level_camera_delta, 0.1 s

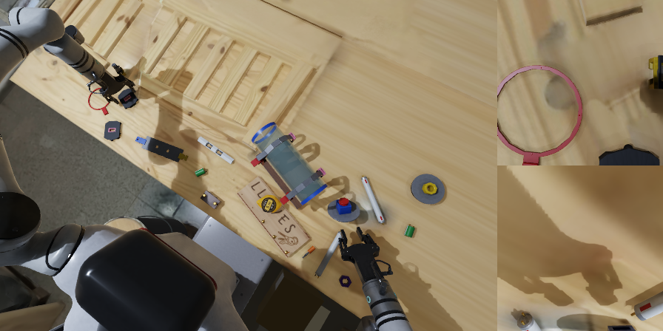R 198 704 -45, -11 67 73, -99 0 -15, 36. L -494 734 401, 0 100 1, 81 0 58, 64. Camera 763, -10 97 20, 99 10 0

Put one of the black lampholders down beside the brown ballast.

R500500500500500500501 L500506500500500500501
